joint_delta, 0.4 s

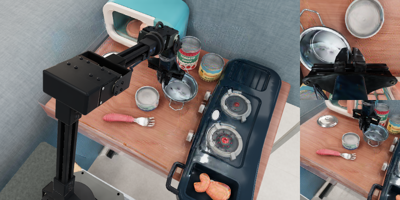R joints 1 26 -1 0 63 -4, 383 7 55, 0 0 -100, -8 100 0, 8. Camera 22 -170 610, 44 27 -86, 53 -85 0

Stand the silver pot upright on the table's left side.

R512468493496541500492
